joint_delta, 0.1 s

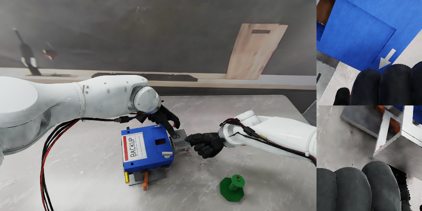R joints -16 -46 -22 -70 90 30 22, 476 -124 115, 18 98 2, 2 -2 100, 36, tips -3 -124 187, 9 -167 193, 2 -129 114, 45 -151 89, 21 -128 75. L joints 2 -80 27 -59 -15 0 -31, 511 -39 140, -57 -22 -79, 82 -20 -54, 93, tips -76 93 203, -67 209 193, -16 130 115, -2 131 104, 11 127 98. Camera 86 -10 711, 72 0 -70, 1 -100 1

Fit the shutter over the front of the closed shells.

R498495502498502499499482t500500500i500500500m500500500 L500500500500500500500501t500500500i501499500l500500500
